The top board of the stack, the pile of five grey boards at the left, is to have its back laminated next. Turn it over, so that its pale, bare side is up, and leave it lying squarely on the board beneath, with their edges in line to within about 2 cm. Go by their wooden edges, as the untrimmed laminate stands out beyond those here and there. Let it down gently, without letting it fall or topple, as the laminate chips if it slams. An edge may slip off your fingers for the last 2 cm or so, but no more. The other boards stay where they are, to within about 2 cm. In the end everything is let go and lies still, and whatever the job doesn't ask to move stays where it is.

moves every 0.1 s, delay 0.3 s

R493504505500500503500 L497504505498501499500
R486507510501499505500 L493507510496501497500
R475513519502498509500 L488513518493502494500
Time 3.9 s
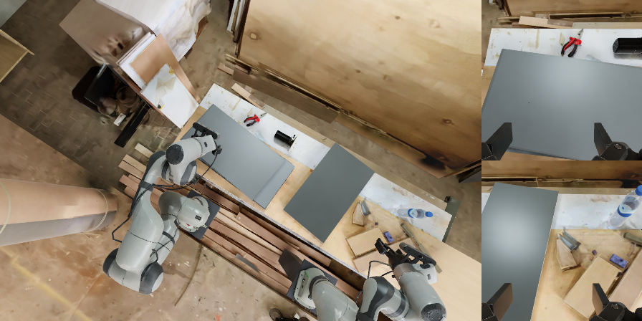C578 R670759206526587542587498450088e580714084 L467761327526588539586498448088e405713191

R470516524503498511500 L485516523491503493500
R464521529503498513500 L483520527489504492500
R461522531503498515500 L482520530488505491500
R459522532503498515500 L481520531488505491500
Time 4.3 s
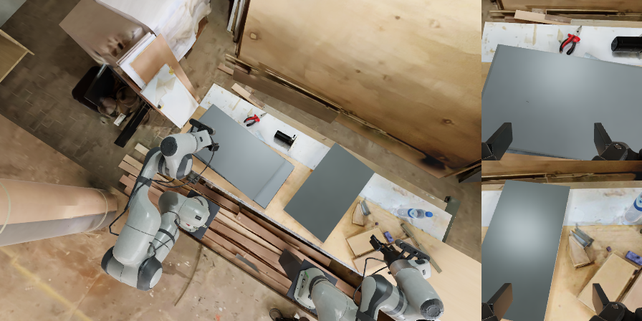C578 R663763210517588544587507451088e583713084 L463765332531589533585490448088e404708197

R460521532503498515500 L480520531488504491500
R460521532503498515500 L481519531488504491500
R460522532504498516500 L481520531488505491500
R460522532504498515500 L480520531487505491500
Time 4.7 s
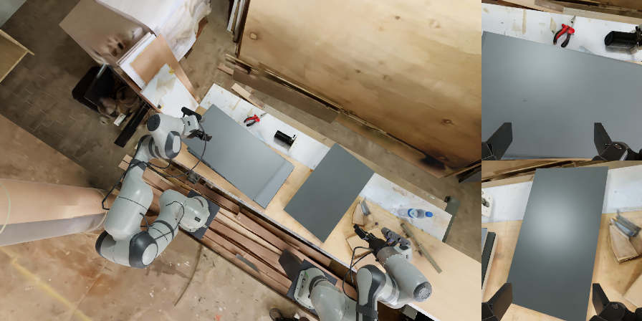C578 R646772222497588547585527454088e594707086 L455774343543589515579471447088e404697216

R460522532504498515500 L481520531488504491500
R460521532504498515500 L480520532488504491500
R461521532504497515500 L482519528489504492500
R477512520502498509500 L488511521493503495500
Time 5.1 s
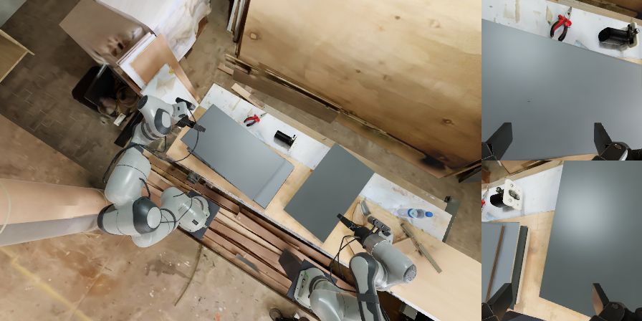C578 R629781235476583550578547458088e608699093 L446783355555584497571452449088e410690242

R477512521502499509500 L490510520494503495500
R487505512502500506500 L491506513495501495500
R474515520503498510500e517490537 L482513520492503493500
R469518526503498512500e515488550 L486517528490504492500
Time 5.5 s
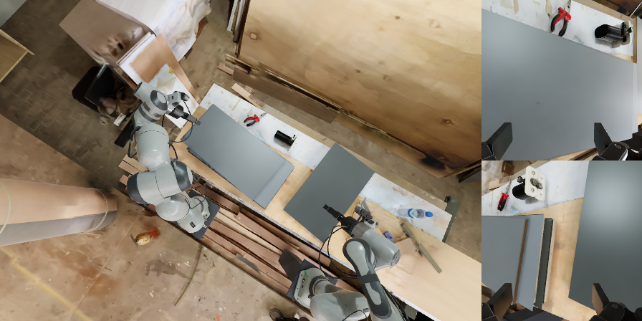C578 R615789245461576552569561462088e622693106 L440790364562577484564439454088e433691272

R458521535504497516500 L478522532487504490500
R462524536503498514500 L477521533487505490500
R462520534504499515500 L481515533488505491500
R467518530504499514500 L482513529489504492500
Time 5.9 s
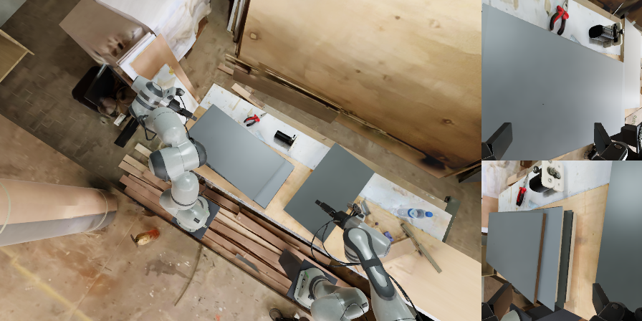C578 R603794253448567552559573466088e627690120 L434797372568568473556427461088e441705295

R470518526503499512500 L483516526490503493500
R477512521503499509500 L487510520493503495500
R482509517503499507500 L491506517495503496500
R490506510501499504500 L494503510496502498500
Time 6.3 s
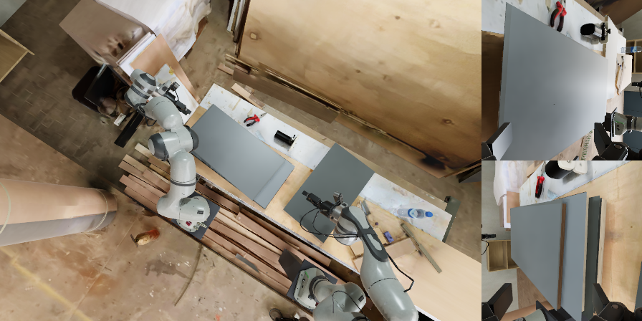C578 R588803265434553553544584470088e622687146 L425805384575553459544415471088e428730317

R494504507501500503500 L496503507497501498500
R498501503 L499501503
L501499502
hold
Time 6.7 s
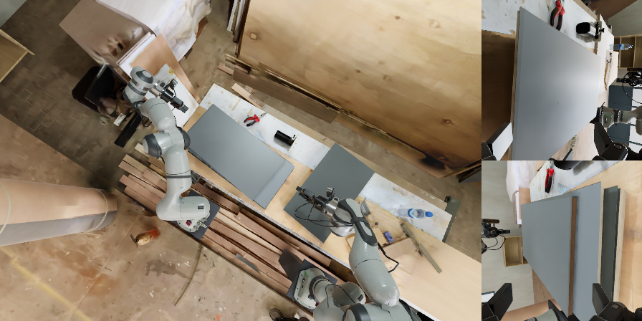C578 R581807270429546553537589472088e613689158 L422808389576546453539411476088e414747322

hold
hold
hold
R496511498502500502460 L504514498
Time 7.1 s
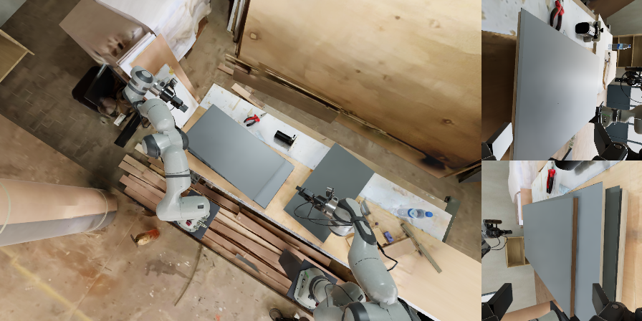C578 R580807271429545554536589473088e612689159 L421808390576545453538411476088e412750322

R491522497504501505460 L507529496
R490529496504502505464 L509536495
R490527498504502505474 L509534495500501499460
R489524498505501506484 L507531496499501499460
R493521497504501505494 L505525496499501499463
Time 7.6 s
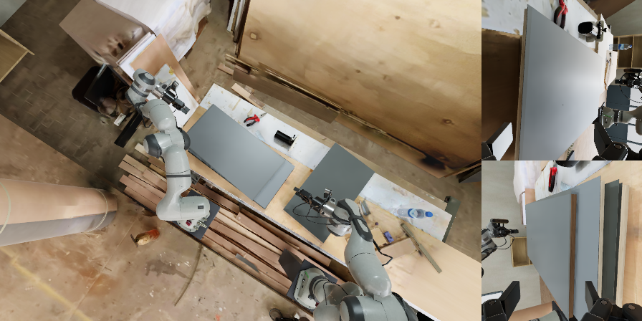C578 R578812270427540556532591475070e609691164 L423815389576544453538410477088e414751323

R492524497504501505500 L507525496499501498472
R489522499505502505500 L508523495499501497482
R488527498505502506500 L510523494498501497491
R488528498504501506500 L510520494498500496500
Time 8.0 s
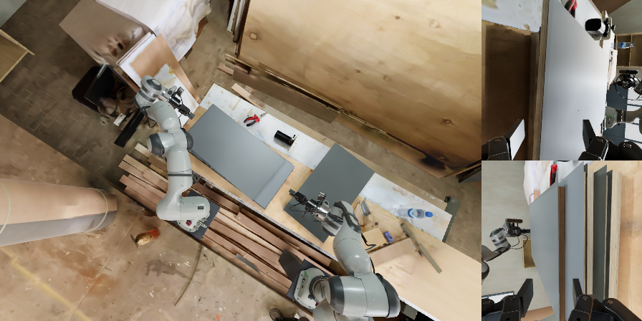C578 R575822268426532559525595480048e601698177 L427827387577542451536409478062e416755324

R489518501503501505500 L510507494497500494500
R491515502503501504500 L510503492495500492500
R491510502502501503500 L511503490493500490500
R492508503502500502500 L511503492493500489500
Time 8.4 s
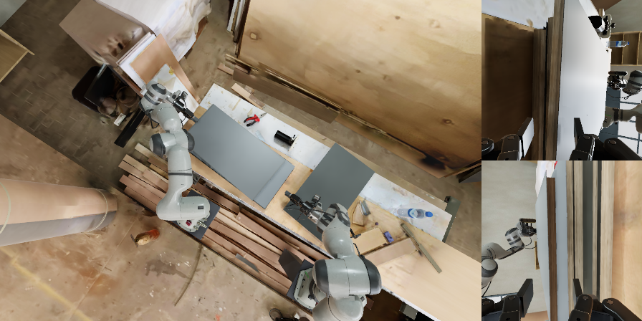C578 R570832267425522562517598486048e594707188 L431835384578536449531407481048e416760324

R493503504 L507501494495500491500
R493501504501500501500 L504500496496500493500
R494501504 L502499498498500497460
R493502504 L501499500499500499460
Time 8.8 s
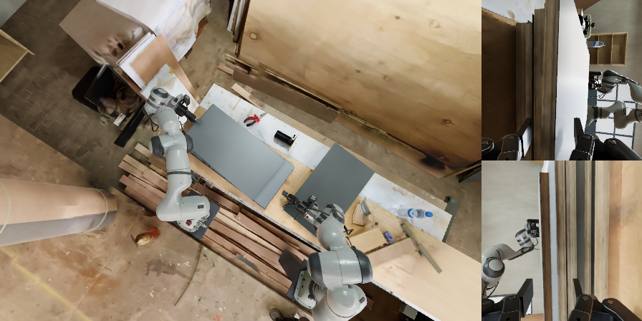C578 R567836268425518563514598489048e592712193 L436836380582520447517402489048e414767324

R494501504500500501500 L500500501500500501460
R495501505e503502503 L500500501500500500464
R495501505 L500500500500500500473
R495501506 L500499500500500500477
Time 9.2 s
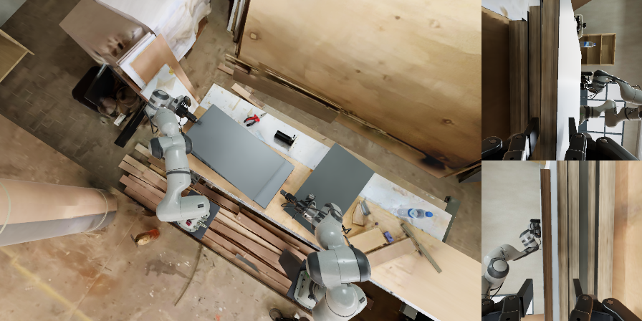C578 R564836270425516564513599490048e591713193 L437836379583515446513401492031e412771324

R497501503 L501491499500500500477
R498501501 L502484498500500500477
L504474497499500499490
L506469495
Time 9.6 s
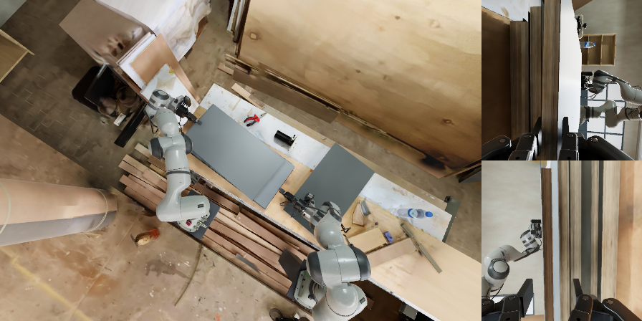C578 R563836272425516564513599490048e591713194 L437836379583515447513401492022e412770324

L513475489
L518482483499500498490
L526487477
L529490475
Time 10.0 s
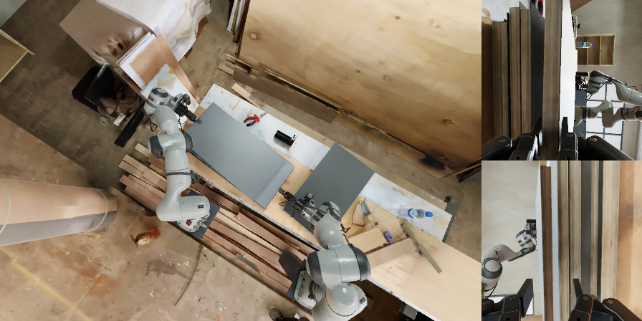C578 R562837272425516564513599490048e591713194 L438828378583515447513401492021e415761324

L519492483
L516493485499500499490
L513495487
L515495484
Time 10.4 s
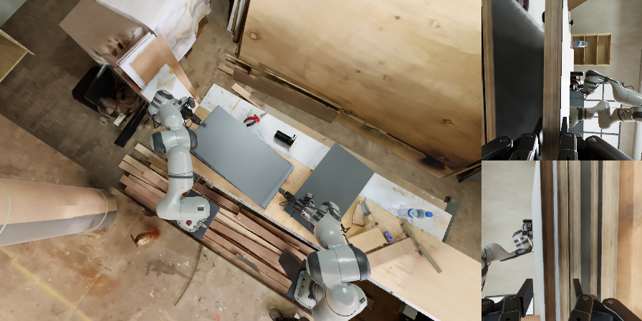C578 R562837272425516564513599490048e591713194 L448824371583513447511401493020e424748323

L512493490
L508493493
L505495493
L508495491
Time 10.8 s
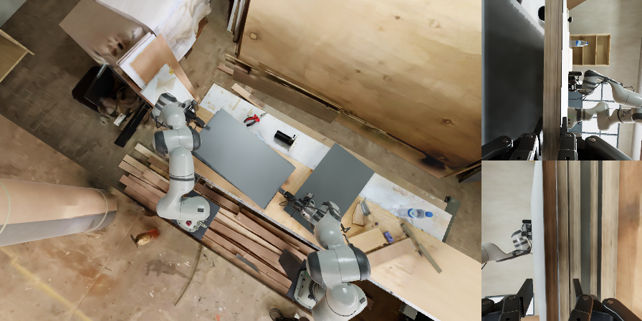C578 R562837272425516564512599490048e591713194 L453824366584512447511401494020e428742322

L510494492
L508494493
L505495494
L505495494
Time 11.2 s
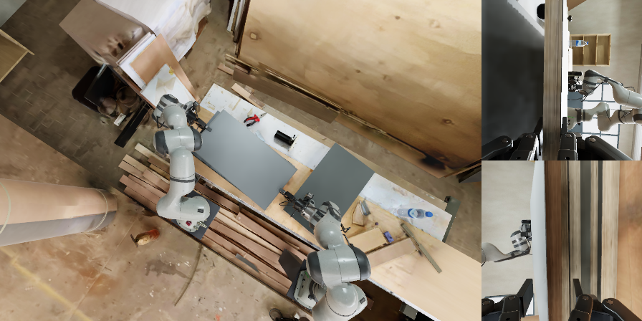C578 R562837272425516564512599490048e591713194 L456824363584513447511401494020e430739321

L507494494
L505494496
L502495497
L499495499
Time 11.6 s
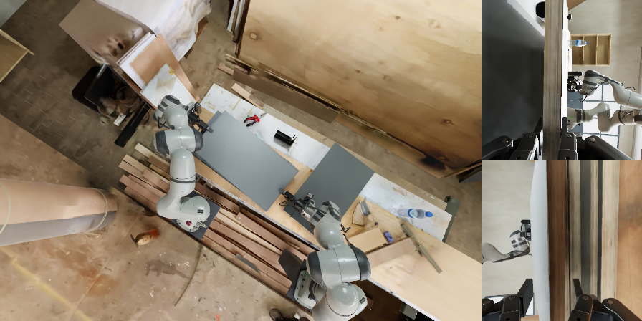C578 R562837272425516564512599490048e591713194 L458823361584513447511401494019e432737320

L499495499
L499495499
L499495499
L499495499
L500496499
hold
